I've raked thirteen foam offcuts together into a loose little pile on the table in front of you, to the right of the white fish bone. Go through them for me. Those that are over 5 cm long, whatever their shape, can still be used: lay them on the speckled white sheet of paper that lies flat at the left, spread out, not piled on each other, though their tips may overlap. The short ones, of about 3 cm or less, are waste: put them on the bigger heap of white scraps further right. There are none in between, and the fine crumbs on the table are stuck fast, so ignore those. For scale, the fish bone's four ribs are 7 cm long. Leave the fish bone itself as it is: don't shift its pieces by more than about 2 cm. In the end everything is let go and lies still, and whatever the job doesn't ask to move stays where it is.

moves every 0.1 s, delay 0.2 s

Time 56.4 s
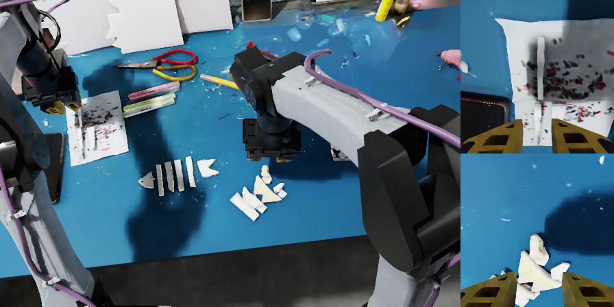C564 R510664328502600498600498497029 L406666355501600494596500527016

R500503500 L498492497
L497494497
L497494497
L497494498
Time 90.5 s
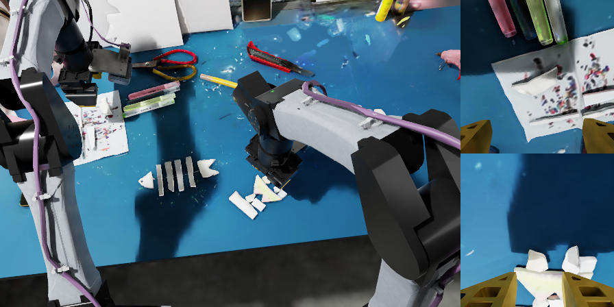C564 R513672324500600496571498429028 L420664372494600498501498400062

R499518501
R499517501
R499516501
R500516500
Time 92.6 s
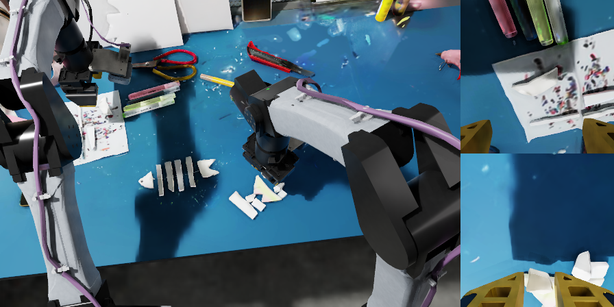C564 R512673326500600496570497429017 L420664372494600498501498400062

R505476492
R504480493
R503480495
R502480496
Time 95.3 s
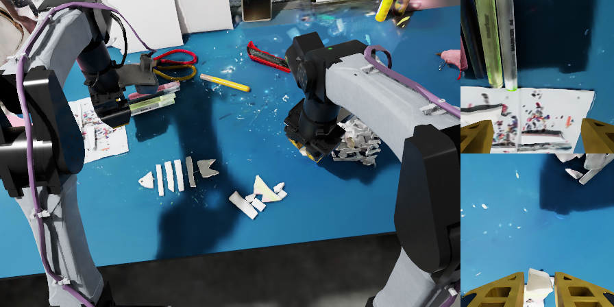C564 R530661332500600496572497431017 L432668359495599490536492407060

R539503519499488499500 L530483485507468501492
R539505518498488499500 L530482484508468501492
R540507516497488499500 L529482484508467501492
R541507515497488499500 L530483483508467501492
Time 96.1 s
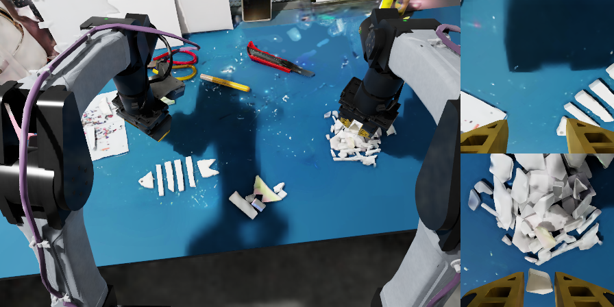C564 R557661344500600498580499440017 L451666343495599488583497444038

R520527507498490500500 L530486482507467500500
R513529508500492500500 L530486482507467500500
R508527510501494500500 L529486482507467500500
R506526508501495500500 L528487481507467499500
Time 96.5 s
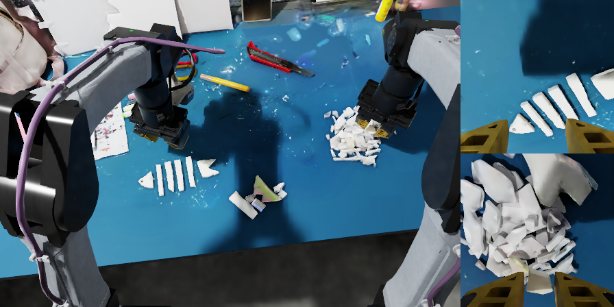C564 R565666345500600495584497446017 L460665335496599488595500469037

R505523504500497500500 L528487481506467499500
R505520502 L528487481506467499500
R505516502500498500514 L529487481506467499500
R505514502500498500512 L528488479506467499500
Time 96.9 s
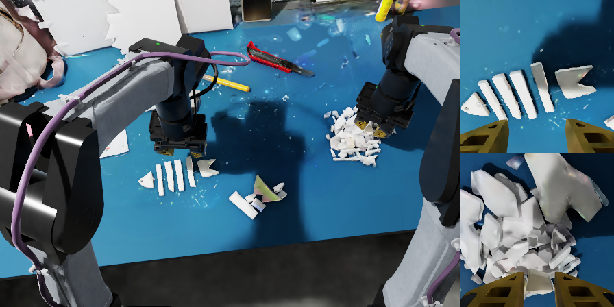C564 R565669347500600496585498448017 L470664327497599488600502497037

R505513501500498500507 L528488479506466499500
R505513500 L527489480506466499500
R504501500 L526490481506467499500
R503489501 L525491481506468499500
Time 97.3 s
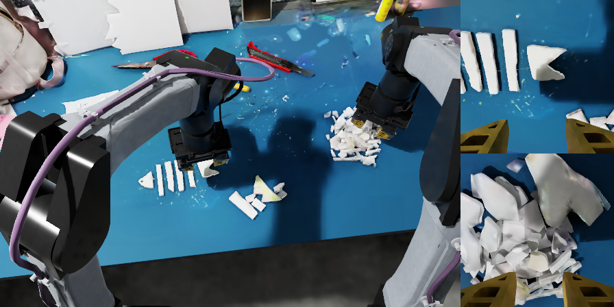C564 R566670347500600497586498448029 L480664319498599489597504525037

R503477501 L522492484506471499500
R503469501 L518493487506474499500
R503471500 L511492492506480498500
R502479497 L508494493505483498500
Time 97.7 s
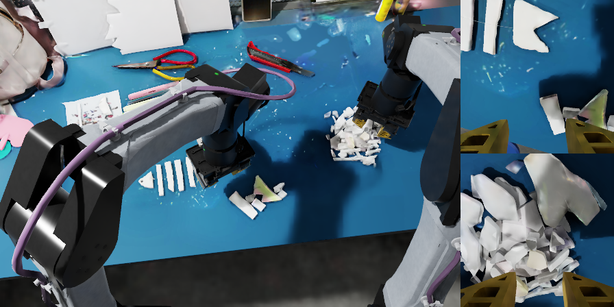C564 R566668347500600497586498449029 L490664312499600490587506550037

R502485495 L508495493505484498500
R502487496 L508496493505486498500
R502488498 L508498493505488499500
R502487500 L505499495505489499500
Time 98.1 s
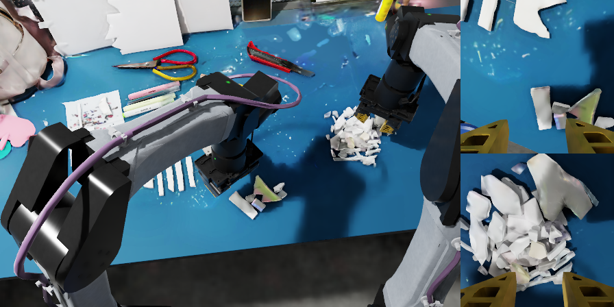C564 R566665347500600495586497449029 L494665310500600491577505563037

R503488500 L503500497504490499500
R502488501 L501502498504492499500
R502490501 L500503499504495499500
R501493501 L499505499504497499500
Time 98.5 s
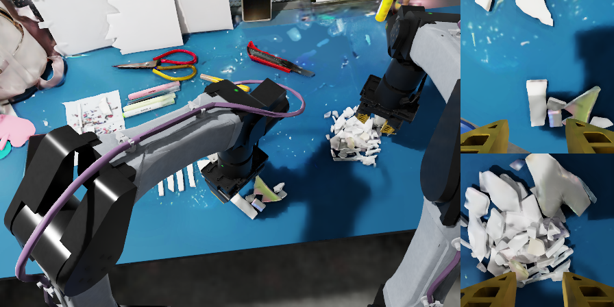C564 R566664347500600494586497449029 L496666308501600492571505570037

R500496500 L499506499503499499500
R500500500 L499503499503499499500
L499501499503500499500
L499500499503499500500
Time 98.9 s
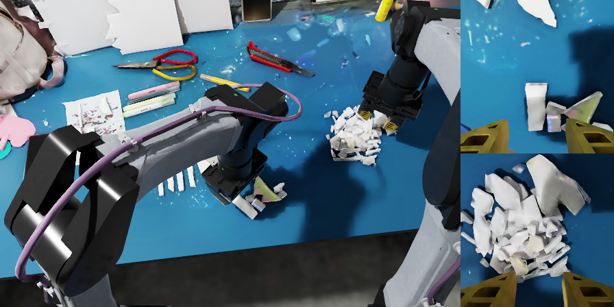C564 R566661347500600496586498450029 L496668308502600493569504573037

L498500498
L498499498
L498499498
L499498499
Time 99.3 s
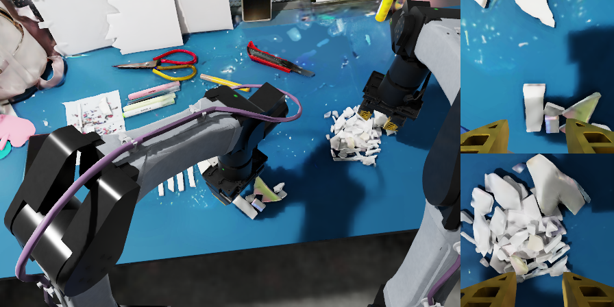C564 R566661347500600496586498450029 L497669308502600493568503573037

L500496501
L500494502503500499500
L499494502
L499495502
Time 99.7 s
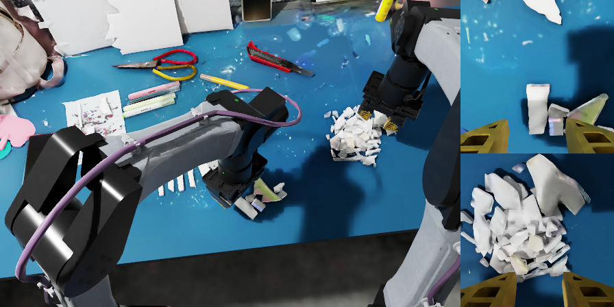C564 R566661347500600496586498450029 L496670307502600493568504573037

L499498502
L498500501
hold
hold
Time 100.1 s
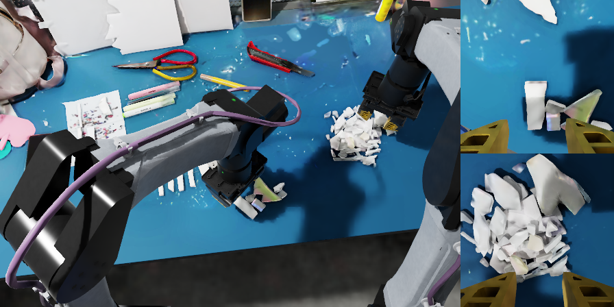C564 R566661347500600496586498450029 L497668307503600495568501573037

hold
hold
L500507500
L500513500
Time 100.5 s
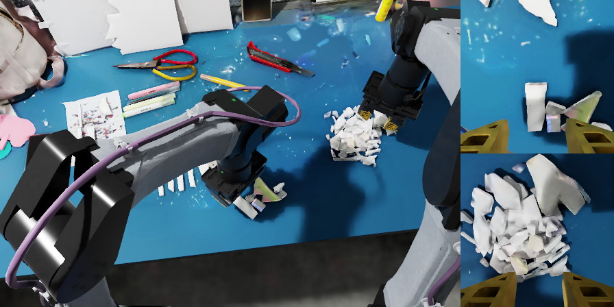C564 R566661347500600496586498450029 L496668308503600496568501573037

L500518500
L501520501
L501521502
L502521502
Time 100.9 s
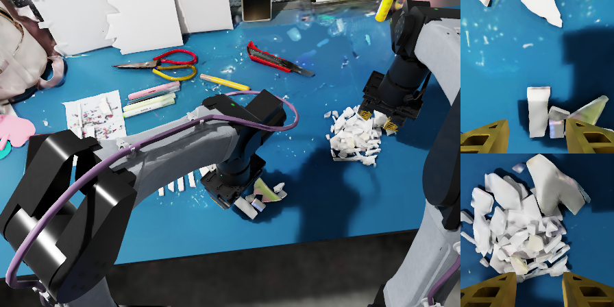C564 R566661347500600496586498450029 L496671307503600496568501573037

L501522501
L500523501
L500523500498501502500
L499522500497501502500
